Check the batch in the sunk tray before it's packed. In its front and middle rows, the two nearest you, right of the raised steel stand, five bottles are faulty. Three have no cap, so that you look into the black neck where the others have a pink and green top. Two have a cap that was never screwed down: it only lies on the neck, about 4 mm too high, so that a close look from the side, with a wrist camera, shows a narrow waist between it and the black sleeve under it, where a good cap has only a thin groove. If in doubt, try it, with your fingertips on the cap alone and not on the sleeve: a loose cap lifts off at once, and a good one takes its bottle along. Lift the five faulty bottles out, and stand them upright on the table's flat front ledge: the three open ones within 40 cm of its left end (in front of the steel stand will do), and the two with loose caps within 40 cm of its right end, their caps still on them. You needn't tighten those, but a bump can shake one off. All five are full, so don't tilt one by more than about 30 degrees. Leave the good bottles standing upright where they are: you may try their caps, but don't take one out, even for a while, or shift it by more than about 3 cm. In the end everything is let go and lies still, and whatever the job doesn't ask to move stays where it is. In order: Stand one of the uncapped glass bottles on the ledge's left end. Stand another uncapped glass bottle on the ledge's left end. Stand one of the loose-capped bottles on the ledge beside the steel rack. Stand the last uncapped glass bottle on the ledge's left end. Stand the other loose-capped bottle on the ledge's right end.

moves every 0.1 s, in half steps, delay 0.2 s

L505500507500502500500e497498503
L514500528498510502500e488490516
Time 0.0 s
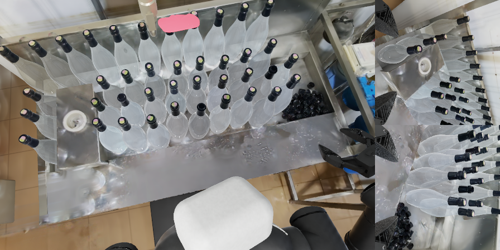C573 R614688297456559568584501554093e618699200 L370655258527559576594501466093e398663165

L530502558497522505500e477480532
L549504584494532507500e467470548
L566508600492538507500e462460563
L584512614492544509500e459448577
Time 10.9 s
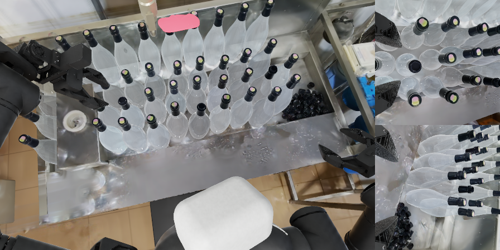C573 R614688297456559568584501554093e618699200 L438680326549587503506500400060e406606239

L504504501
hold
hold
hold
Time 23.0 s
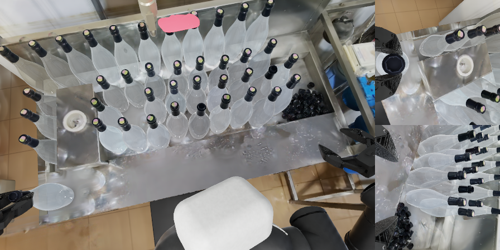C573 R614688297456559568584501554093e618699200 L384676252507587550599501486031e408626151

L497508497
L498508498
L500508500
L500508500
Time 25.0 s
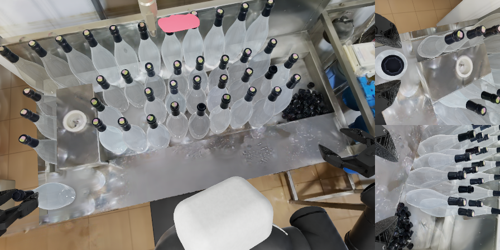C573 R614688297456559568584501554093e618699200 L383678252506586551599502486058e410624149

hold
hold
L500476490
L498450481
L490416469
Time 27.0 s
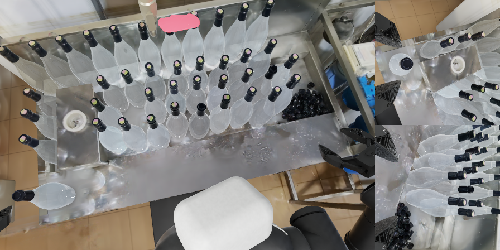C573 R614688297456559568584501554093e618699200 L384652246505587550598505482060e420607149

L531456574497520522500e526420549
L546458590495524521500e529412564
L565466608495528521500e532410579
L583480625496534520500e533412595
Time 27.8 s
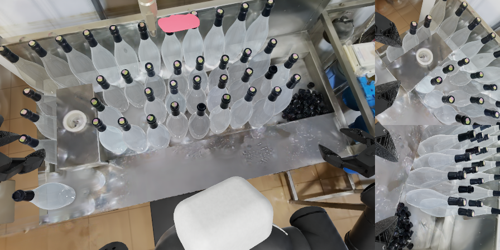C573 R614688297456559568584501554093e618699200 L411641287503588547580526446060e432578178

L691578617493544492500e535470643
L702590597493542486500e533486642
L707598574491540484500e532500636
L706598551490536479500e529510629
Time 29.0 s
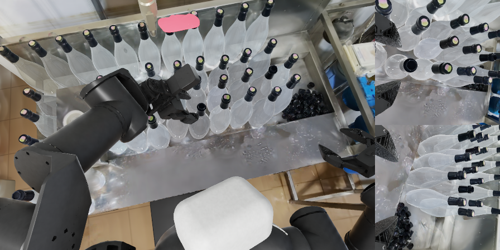C573 R614688297456559568584501554093e618699200 L508680318554581521537500407060e447577238

hold
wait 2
L505510503
L509522504
L512530501496500499500e475524531
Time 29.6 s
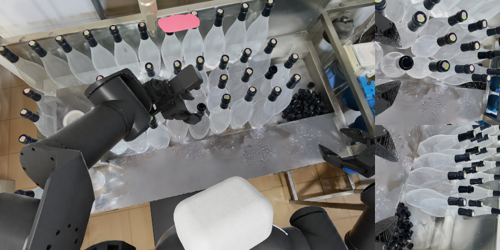C573 R614688297456559568584501554093e618699200 L509680318555581522537500407060e447578239

L512530501e464530533
L516524503495500497500
L514520503
L510522502496500499492e476526526
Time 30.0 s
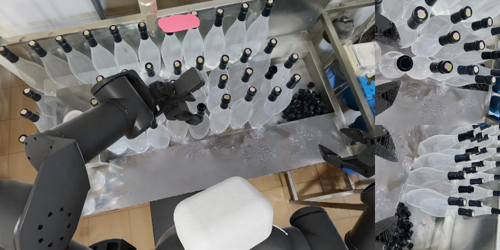C573 R614688297456559568584501554093e618699200 L511686319555581520538498407060e443582244

L512524503498500500492e469532528
L516524503497500497494
L516526503
L511528504496500499500
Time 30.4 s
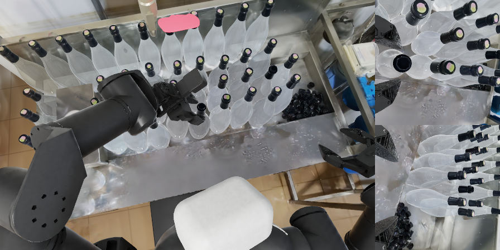C573 R614688297456559568584501554093e618699200 L513691319555581518537495407053e440586249

L510522502e481530522
L504510501498500500460e476524515
L506500501499500496460
L502498502500500498460
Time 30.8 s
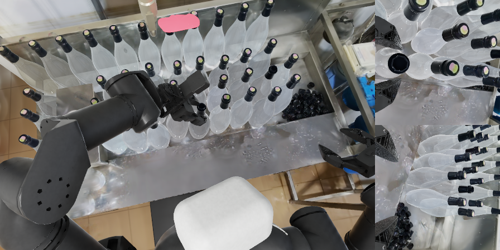C573 R614688297456559568584501554093e618699200 L514695320555582517538494408044e439590253

L500500498500500500470
L500500498500500500470
L500500498500500500470
L501496494504500501490
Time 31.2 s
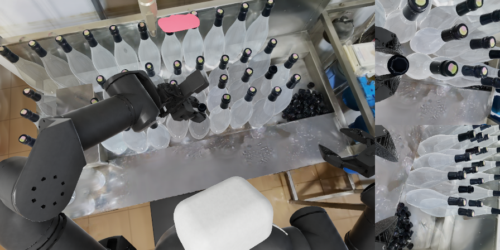C573 R614688297456559568584501554093e618699200 L515695320556581517538494408031e438591253

L502492490508500502490
L503486488508502502490
L504482489510502502490
L505474497506500499490e478498487
L507466504e477502491
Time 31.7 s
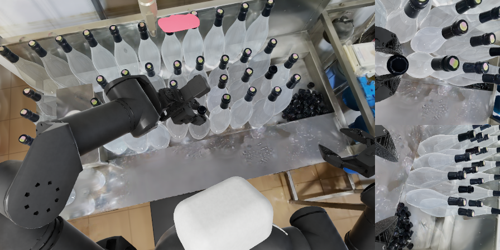C573 R614688297456559568584501554093e618699200 L514694318554582520537498407031e437590251

L510456510505500495490
L513446515507500495490
L511434515505498497490
L512428513505498497490
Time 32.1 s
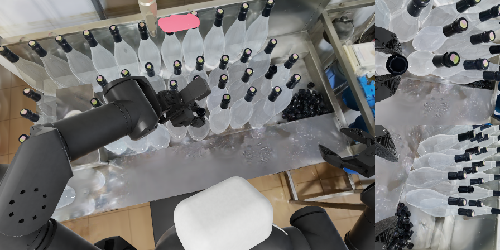C573 R614688297456559568584501554093e618699200 L514691316553582520537499407031e434589249

L513414517507496495490e497478469
L511402517507492495490e497476465
L512382519507490495490
L511368525507490495490
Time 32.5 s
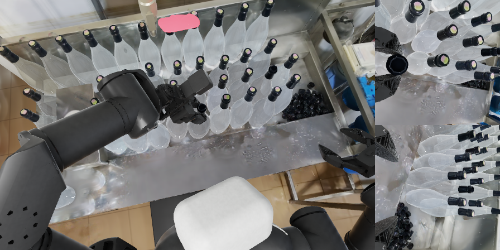C573 R614688297456559568584501554093e618699200 L513680316552583521541498409031e435584244

L507362524509488496490
L502364521509488496490
L486374497507490495490
L474382480507488495490
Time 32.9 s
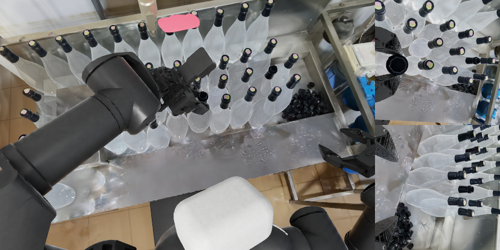C573 R614688297456559568584501554093e618699200 L512659317550583526549498413031e437578234

L460394459507488497490
L456402449507488497490
L453410443507488495490e461494416
L454414439507488495490e465498417
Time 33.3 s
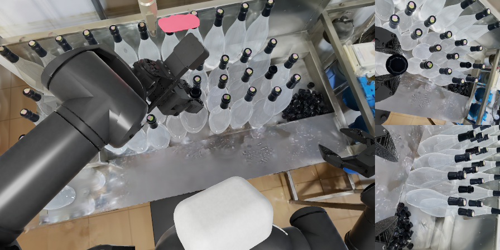C573 R614688297456559568584501554093e618699200 L504641309547583530556499417031e435574221

L453412441507488497490
L453410441507490497490
L453410443507488495490
L453408445509488496490
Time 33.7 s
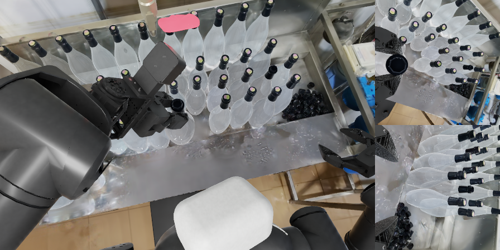C573 R614688297456559568584501554093e618699200 L493629295544583534563498422031e429574206

L453408443507488495490
L452410440507488495490
L462424457509492496490
L475440472509494498490e512502455
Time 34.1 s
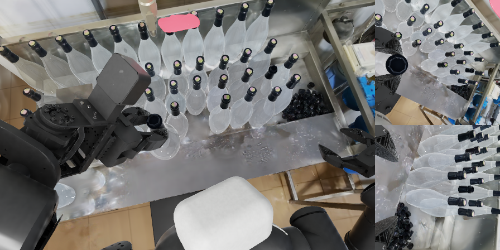C573 R614688297456559568584501554093e618699200 L484617283541583537569498427031e427575195

L489458483507496497490e520496463
L492466488506496499490
L492476500
L499482504
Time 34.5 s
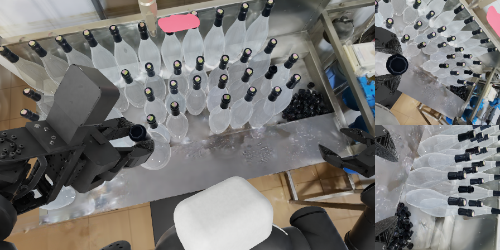C573 R614688297456559568584501554093e618699200 L479609276540582540572499430031e428575188

L505484505
L505484505
L503484505
L503484505
L503488503
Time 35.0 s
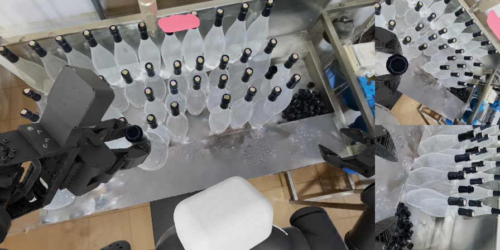C573 R614688297456559568584501554093e618699200 L478608276540582541572499431031e429575187

L502492502
L500496500
L500498500
hold
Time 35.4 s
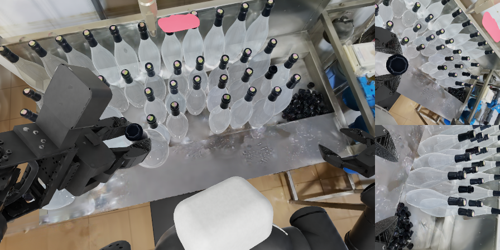C573 R614688297456559568584501554093e618699200 L478607276540581542572500431031e429575186

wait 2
L494504501e497502497
L478516499502492502490e493508484
L452536494501482504490e489516465
L431554487501476504490e485524446
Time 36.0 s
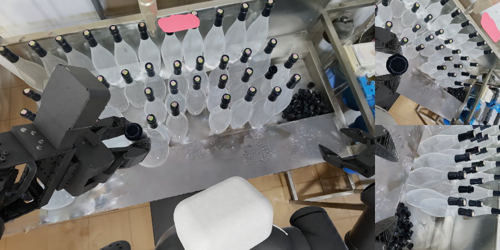C573 R614688297456559568584501554093e618699200 L478607277540581543573501431031e428576185

L418568480503472505490e481534435
L416580474501468504490e479544428
L419590466500468500490e479550428
L433596459498472498490e476556429
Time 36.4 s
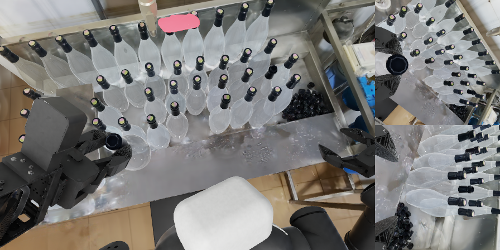C573 R614688297456559568584501554093e618699200 L462619274527581552585506447031e424583173

L448594456497474495490e477558438
L464590457495478495490e478556448
L479578463495482493490e482550459
L488560471497488495490e486540468
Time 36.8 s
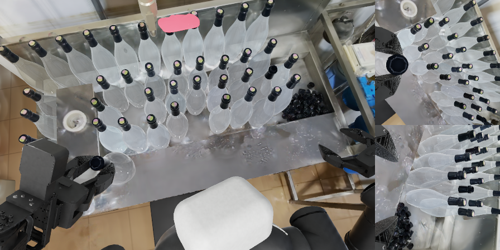C573 R614688297456559568584501554093e618699200 L451638266519581555593503464031e420593162

L496538481497494495490e492526482
L500516492e497510493
L502504498
hold
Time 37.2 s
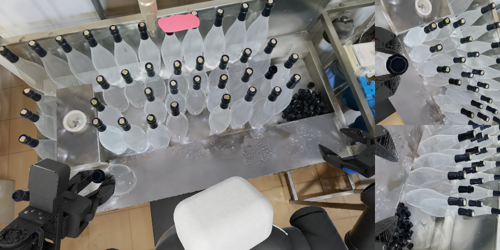C573 R614688297456559568584501554093e618699200 L449646262518582555595500469031e418599157

hold
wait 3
L492504500500498500490e501502496
L467510501502492500490e498514489
L434522500503482503490e492532482
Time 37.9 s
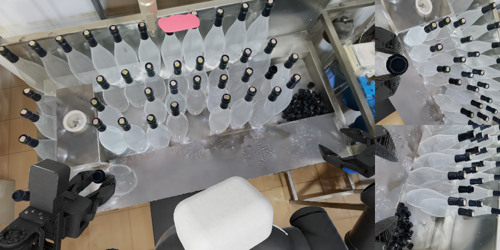C573 R614688297456559568584501554093e618699200 L449646262518582555595499470031e418600156

L411534497503476503490e485546476
L402546491502474500490e479558473
L403560487500474498490e477568475
L409570484501476496490e476574476
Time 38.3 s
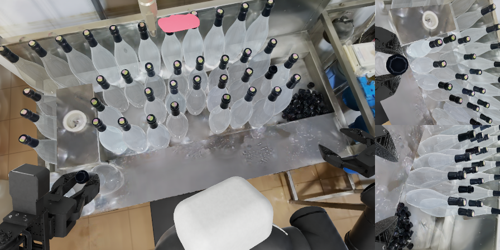C573 R614688297456559568584501554093e618699200 L433652261508580559599502484031e416607152

L424576483499480496490e480576479
L442576483499486496490e481570486
L458568487497490497490e483562492
L475552493497492497490e486548497
